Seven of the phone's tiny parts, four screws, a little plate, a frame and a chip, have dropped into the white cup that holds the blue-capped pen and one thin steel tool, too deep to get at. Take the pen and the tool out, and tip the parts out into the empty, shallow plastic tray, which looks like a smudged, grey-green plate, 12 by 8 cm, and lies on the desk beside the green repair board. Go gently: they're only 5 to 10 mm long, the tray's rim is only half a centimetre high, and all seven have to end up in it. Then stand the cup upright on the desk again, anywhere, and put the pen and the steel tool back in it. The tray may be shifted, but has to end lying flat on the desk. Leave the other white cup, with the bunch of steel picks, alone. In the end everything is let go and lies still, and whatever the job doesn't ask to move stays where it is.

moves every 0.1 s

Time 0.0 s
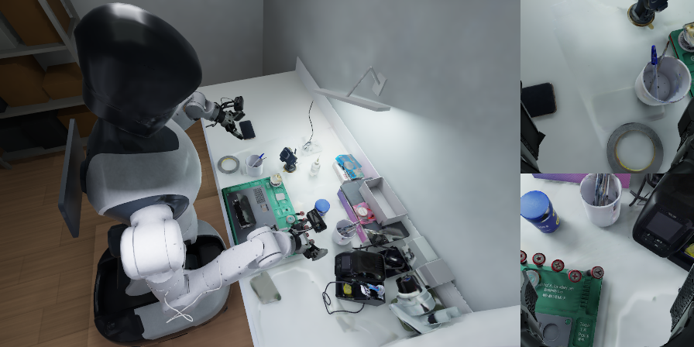C555 R556716335575557534542500409121e441715290 L488718468581559503503500400121e375703423

L503506489498496505480
L506511477496492510480
L511510467495492510467
L511510468495492509477
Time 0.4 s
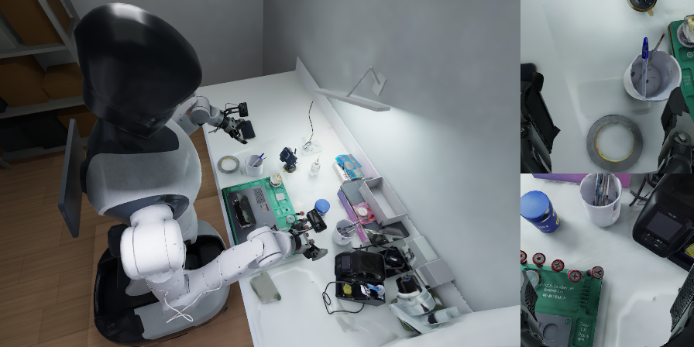C555 R556716335575557534542500409121e441715290 L489724461571570509516496401089e379705421

L508505479497496505487
L507504481497497505477e506502507
L505507483497495507479e507502510
L507507480497496506487
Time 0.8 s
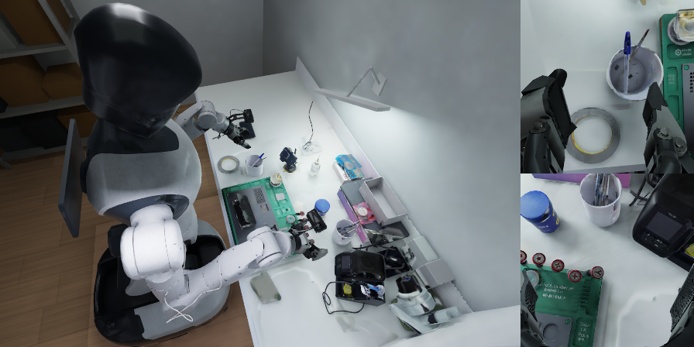C555 R556716335575557534542500409121e441715290 L491726454564576510523493403063e383707421

L505503488498498503500
L504502490499498502479e503501508
L503504491499497503479e503500512
L503504489499499504487
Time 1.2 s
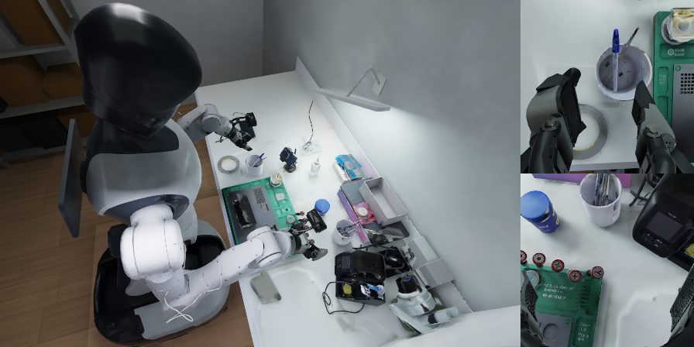C555 R556716335575557534542500409121e441715290 L493728449560580511528492404042e385707424

L503503492499499503500
L503502494499498502500
L502503494499498502500e502499512
L502503493498498502500e501498516
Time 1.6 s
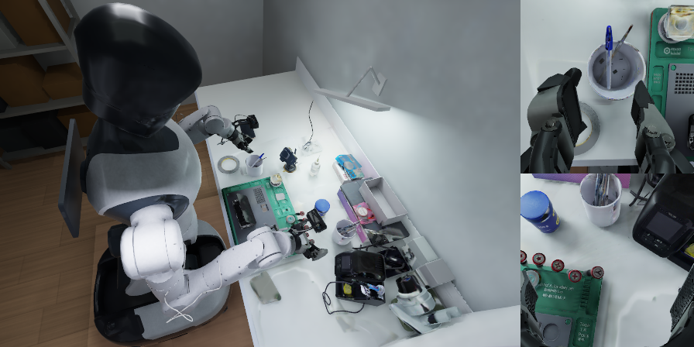C555 R556716335575557534542500409121e441715290 L493729447557582512532492406041e387708426

L501503494499499503500
L502502495
L502501498
Le499499506
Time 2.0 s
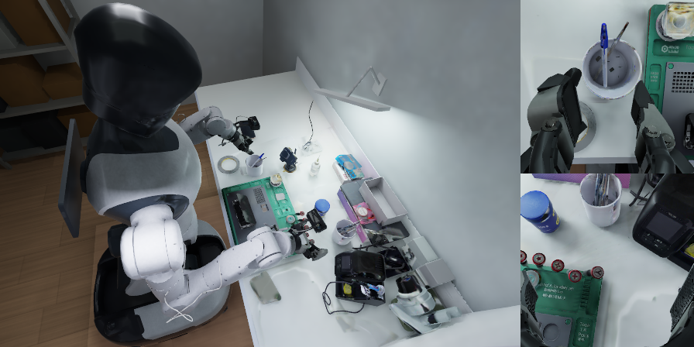C555 R556716335575557534542500409121e441715290 L494730446555583511532492406041e388708428

Le499499506
hold
hold
hold
L510510503500500500491
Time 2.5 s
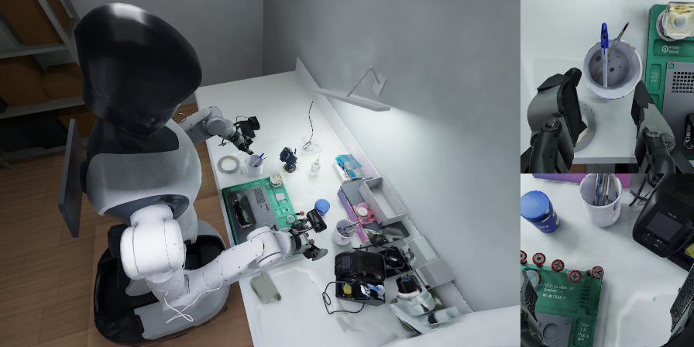C555 R556716335575557534542500409121e441715290 L494730446555583511532492406041e388707429

L521520508500500500491
L515515506500500500494
L516514506500500500490e509499514
L521520507500501500491e513499516
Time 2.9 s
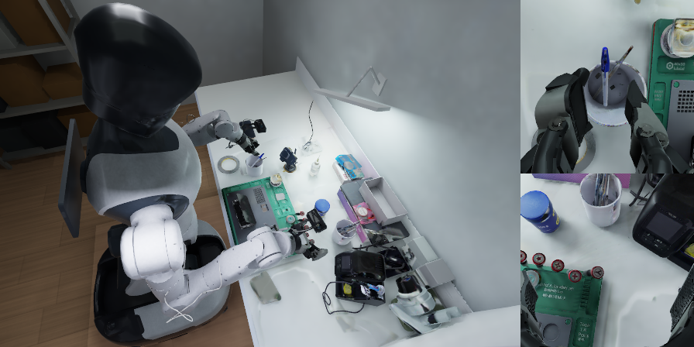C555 R556716335575557534542500409121e441715290 L501736448555583511533491406030e392708431

L514515507501501501494
L509512503
L510513503
L508514502
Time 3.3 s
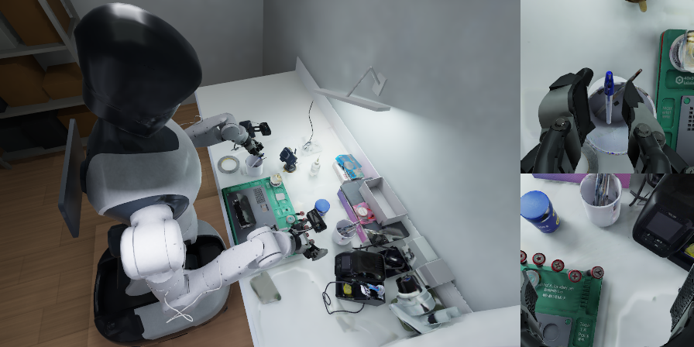C555 R556716335575557534542500409121e441715290 L506743450555583511532492406024e396708434

L507510501e503499508
L505507501e502498509
L503505502
L502503501
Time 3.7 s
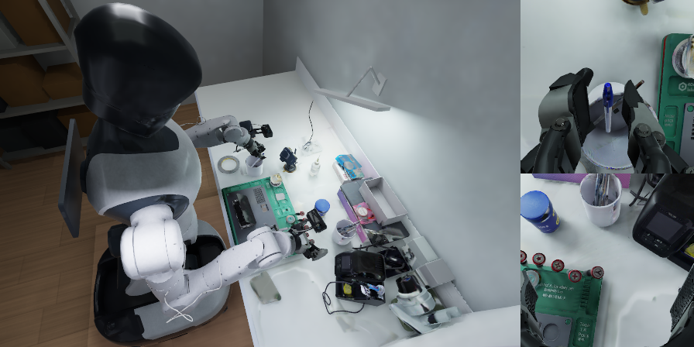C555 R556716335575557534542500409121e441715290 L508746450555583511532492406024e397708435

hold
L501500501500500500476
L500500501500500500476
L500500500500500500488
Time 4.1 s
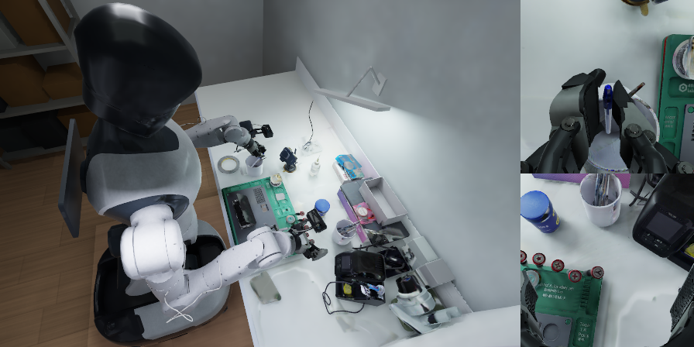C555 R556716335575557534542500409121e441715290 L508746451555583511532492406006e397708436

L500500500500500500495
L500500500500500500495
L500500500500500500495
L501495501
L502490501
L505478503e508497515
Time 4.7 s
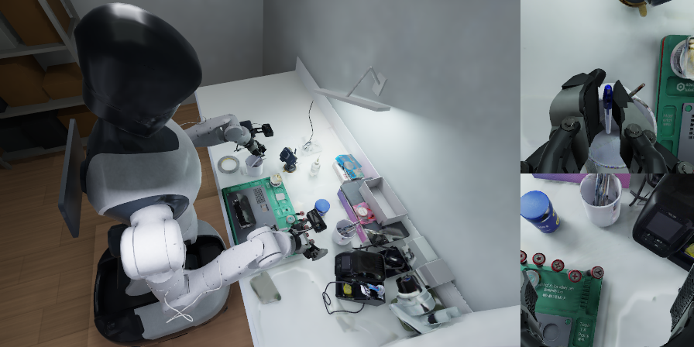C555 R556716335575557534542500409121e441715290 L509744451554583511532492406006e399708437

L508470504e512495520
L511460505
L512455504
L513455505
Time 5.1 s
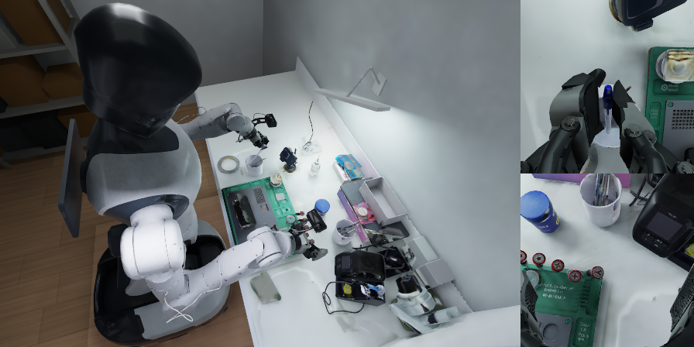C555 R556716335575557534542500409121e441715290 L512729452554584511532492405006e405706445

L512458506e519481540
L508475504e509482535
L503491505
hold
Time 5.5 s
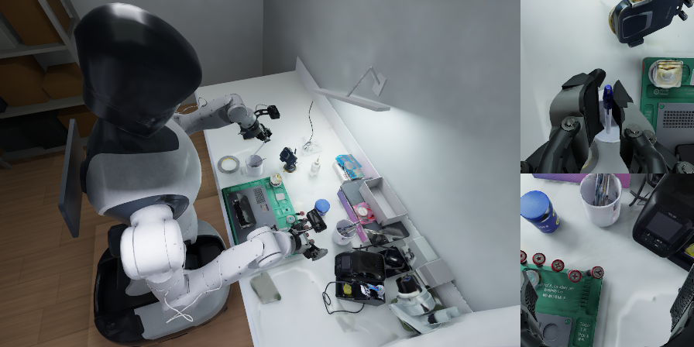C555 R556716335575557534542500409121e441715290 L514721453555583511532492405006e410701454

hold
hold
L497505514500502505495
L494511528500505511495
L494509531501505510495e502472537
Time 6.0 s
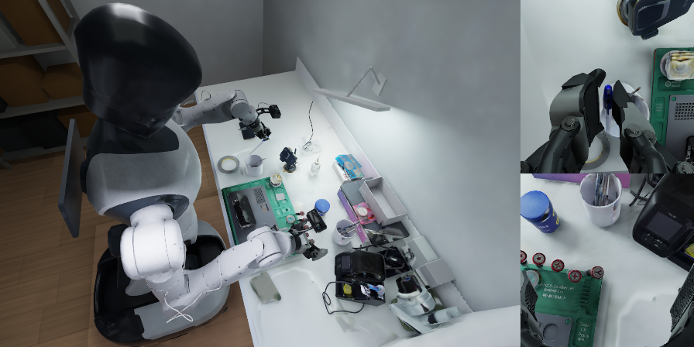C555 R556716335575557534542500409121e441715290 L513723457549587508528493404006e410697460

L494509530501505510495
L493513531501506512495
L495510527501504510495e507474524
L495514524500504511495e510475521
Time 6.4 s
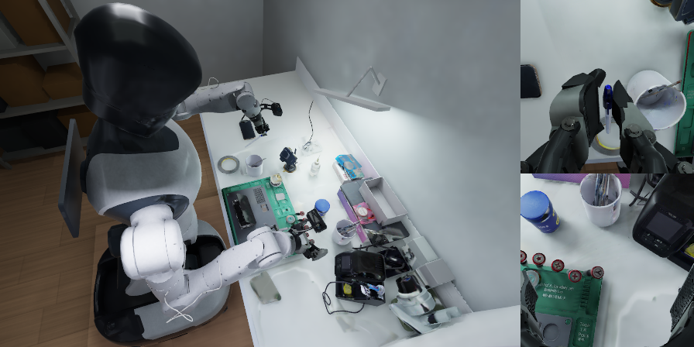C555 R556716335575557534542500409121e441715290 L510728468536593505522497403006e412687471

L494521525500505514495
L496517520500503510495
L498519513500502510495
L496528512499502513495e521485507
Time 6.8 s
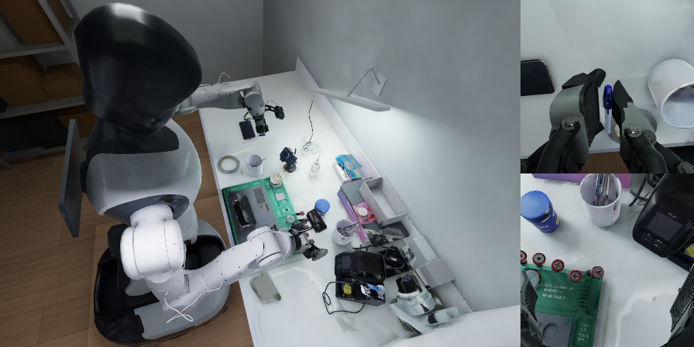C555 R556716335575557534542500409121e441715290 L508735475521598502517499401006e418681475

L496523511499501511495
L498524508500501510495
L499531503499501511495
L497533501498501512495
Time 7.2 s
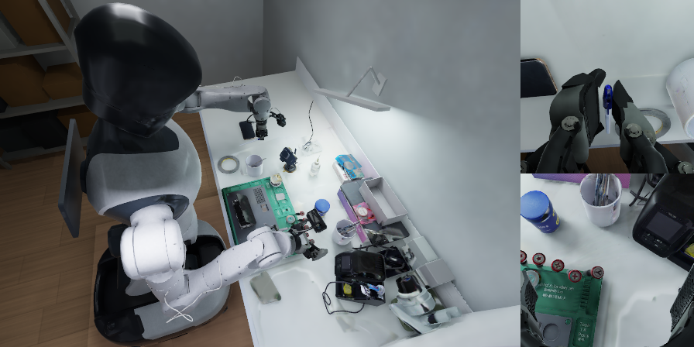C555 R556716335575557534542500409121e441715290 L506749479502600500516500401006e428679474

L498530502498500511495e527496492
L499527502499500510495
L499524501499500509495
L500520500499500507495
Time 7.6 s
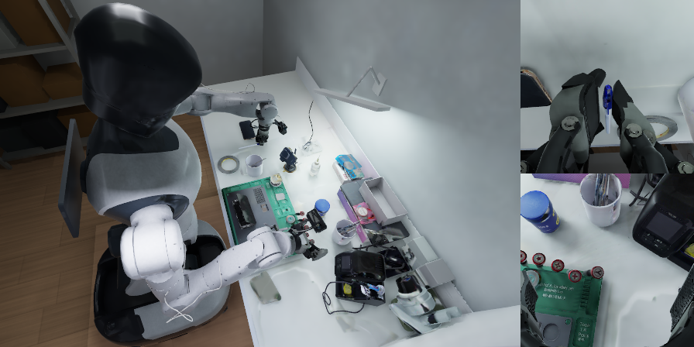C555 R556716335575557534542500409121e441715290 L505759480488599498516500401006e438678470

L500511500500500504495e514493497
L500509500e509492500
L499509503501501502495
L498510501
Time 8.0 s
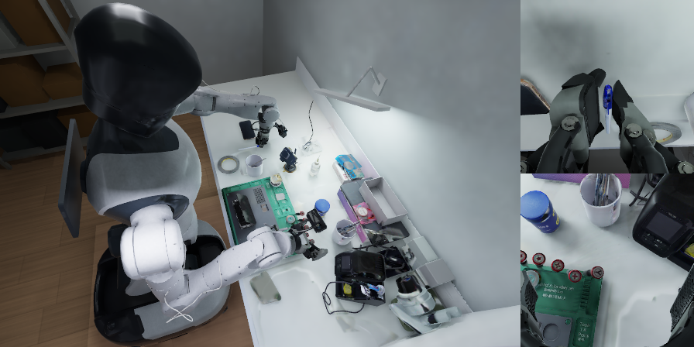C555 R556716335575557534542500409121e441715290 L505763480485599498516500401006e441677469

L501508498
L501507500499500501495
L500506500e508493499
L501506499e507492500
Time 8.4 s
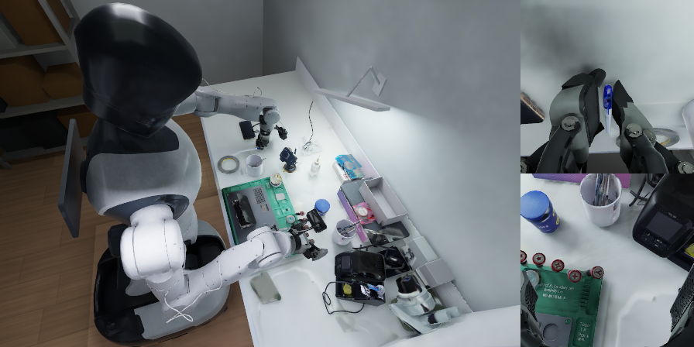C555 R556716335575557534542500409121e441715290 L505766479484599496516499401006e444677467

L500505502
L499505502501500501495
L500503499
hold
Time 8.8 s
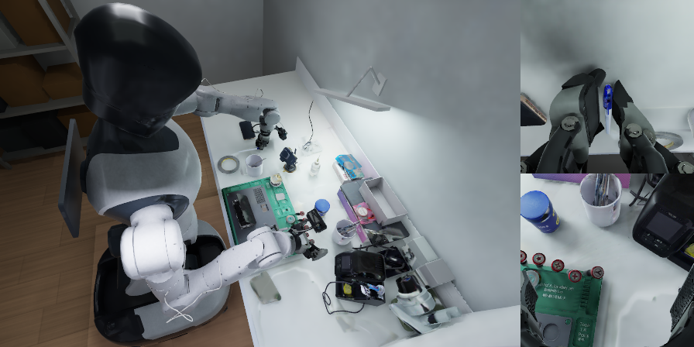C555 R556716335575557534542500409121e441715290 L505768480483599497517500401006e445676467

hold
hold
hold
L501500499500501500522
L501500499500501500522
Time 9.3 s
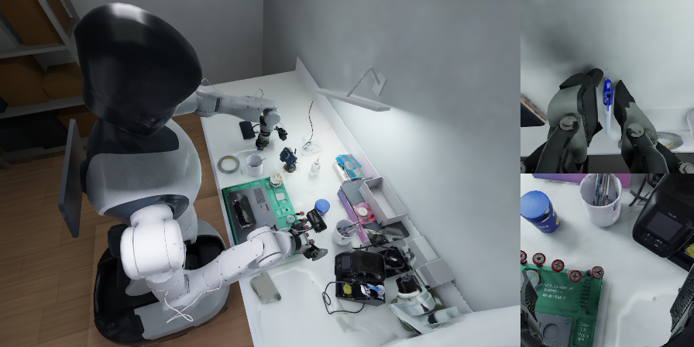C555 R556716335575557534542500409121e441715290 L505768480483599497516500401009e445676467

L500500500500500500516
hold
hold
hold
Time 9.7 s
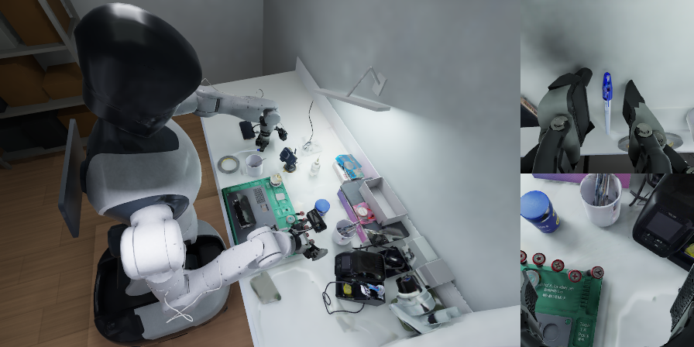C555 R556716335575557534542500409121e441715290 L505768480483599497516500401026e445676468

hold
L500487500
L500475500
L499463496500503492500
L496456490501507485500
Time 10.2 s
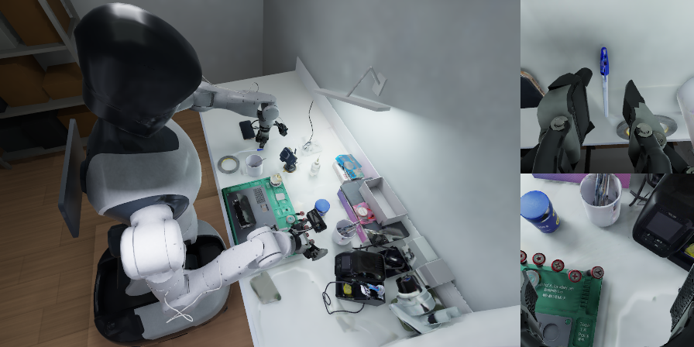C555 R556716335575557534542500409121e441715290 L505757478490599498513500401026e437672474

L490457486501509483500e446474536
L490460481501509483500e451471528
L488465475501509484500
L488469468500509484500
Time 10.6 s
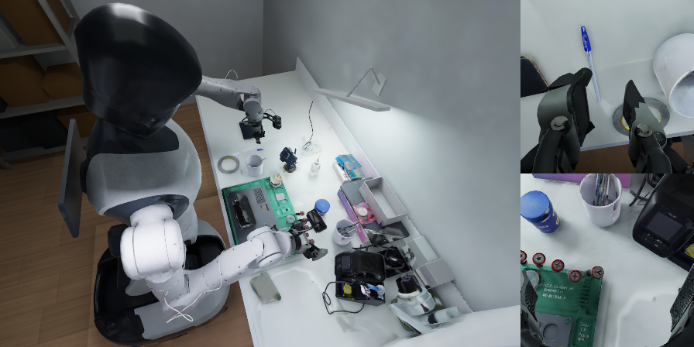C555 R556716335575557534542500409121e441715290 L502741470515599499501499400026e418663484

L489477466499508486506
L490483467499508488506
L492487469499507490500
L494493482500504494500
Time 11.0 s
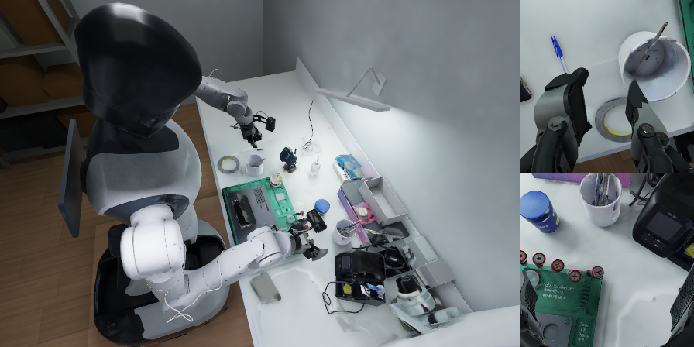C555 R556716335575557534542500409121e441715290 L500735458531595496491499400031e408657487

L495495485500503496505
L496495484500503495505
L496496482499503495500
L496497487499502496500
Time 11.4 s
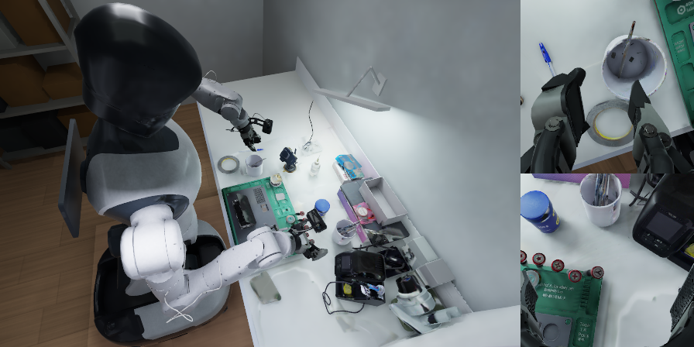C555 R556716335575557534542500409121e441715290 L499733452538592494487499401035e405656487

L497498489500502497500
L497498491
L498498492500501499500
L498499494500502498500
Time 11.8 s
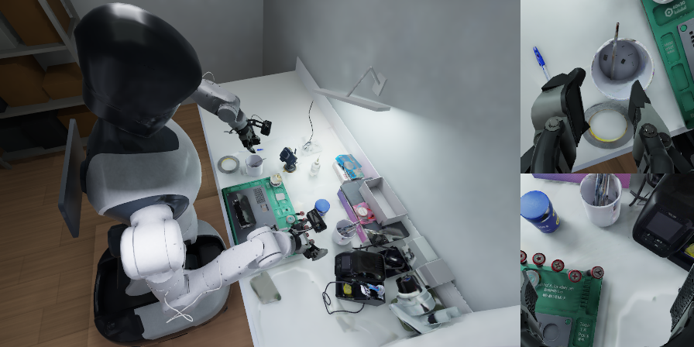C555 R556716335575557534542500409121e441715290 L498731448541591494485500401035e405655487

L498499494
L497500494499501499500
L498499493499501498500
L497500496
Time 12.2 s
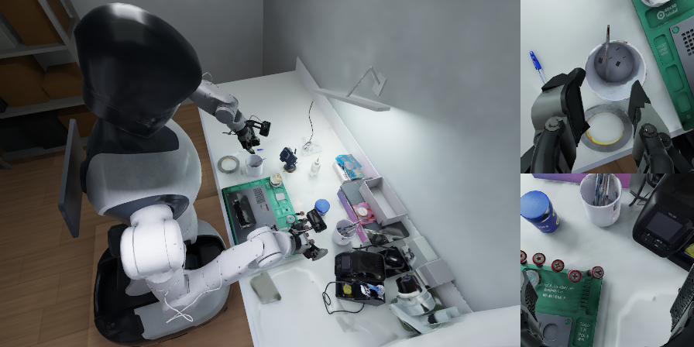C555 R556716335575557534542500409121e441715290 L498731446543590492484499401035e404655487

L498500498
hold
hold
L509510499500501501496
L520519498500502501500
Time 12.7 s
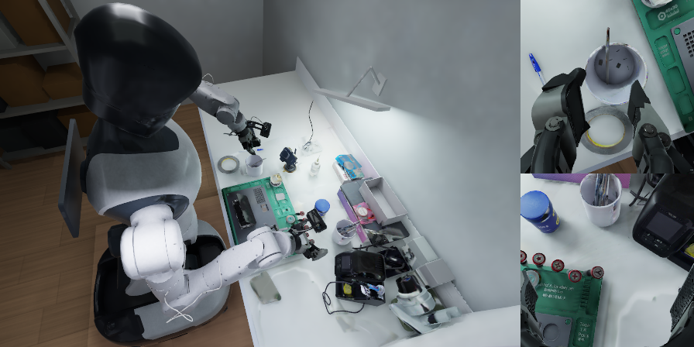C555 R556716335575557534542500409121e441715290 L500733446542590492483500401034e406657487

L525523495500503500492
L525523495500503500494
L517521496
L511519498
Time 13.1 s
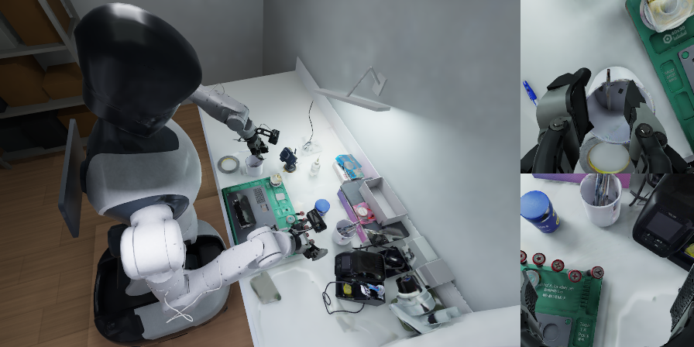C555 R556716335575557534542500409121e441715290 L509742445542590491480500402027e413665484

L507515498
L505512497
L503509498
L502507499
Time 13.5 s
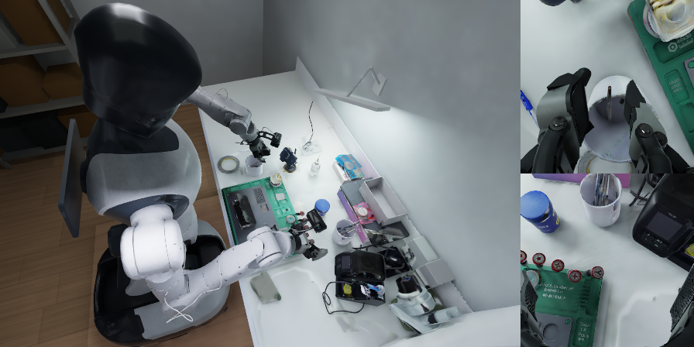C555 R556716335575557534542500409121e441715290 L511746444542590491480500402027e415668483

L501504499
L500502498
L500502499500500500473
L500501499500500500473
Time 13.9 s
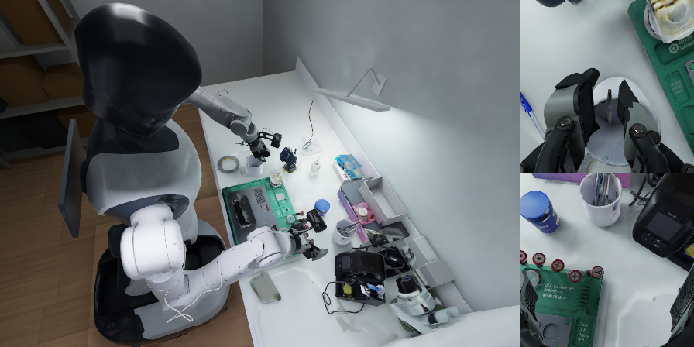C555 R556716335575557534542500409121e441715290 L511747444542590491480500402015e416668483

L499501499500500500485
hold
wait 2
L501496499
L502491499
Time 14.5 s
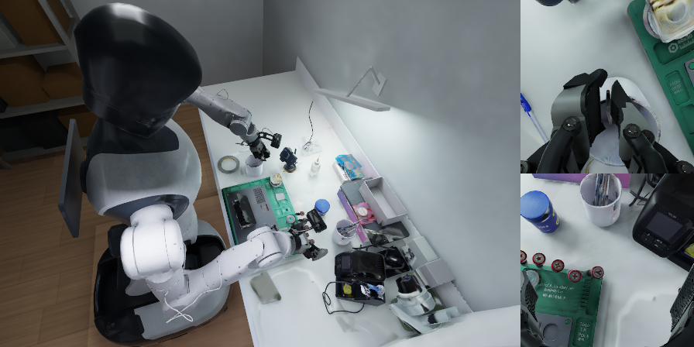C555 R556716335575557534542500409121e441715290 L511747444542590491480500402003e416668483

L506479499
L510468499
L514458500
L514454499e506497500
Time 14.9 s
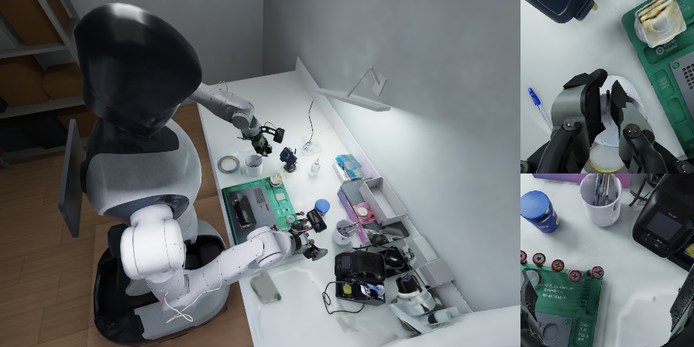C555 R556716335575557534542500409121e441715290 L513735443541591491480500402003e418666483

L514454499e507498500
L514457497
L509475498
L506489500
